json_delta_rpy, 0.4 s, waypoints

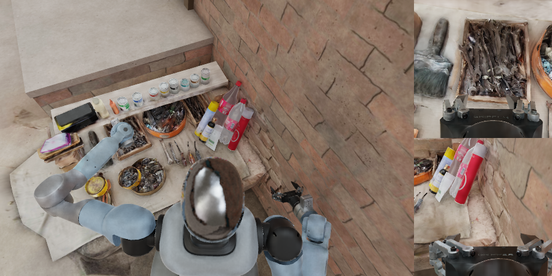R 298 -343 235, 78 20 -59, 26 -96 3, 104. L 529 453 158, 33 23 -91, 57 -82 0, 69. Camera -132 20 1375, 51 0 -86, 3 -100 2

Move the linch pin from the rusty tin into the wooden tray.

{"done": true}
